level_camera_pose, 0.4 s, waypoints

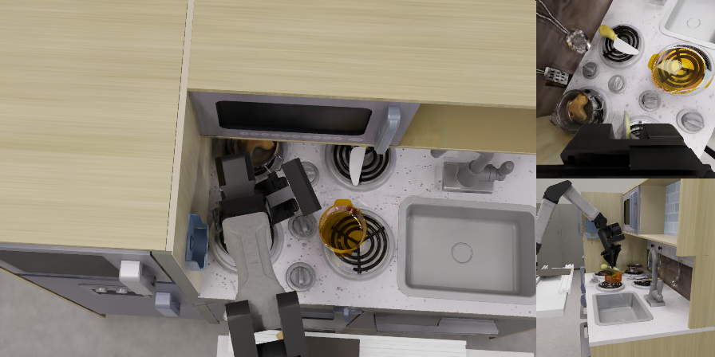R -20 1417 318, 34 88 33, 41 18 -90, 11. Camera 1475, 0 97 26, 100 0 0
R495854329534588533541518410011

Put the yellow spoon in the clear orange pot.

R494851331534587536540521411004
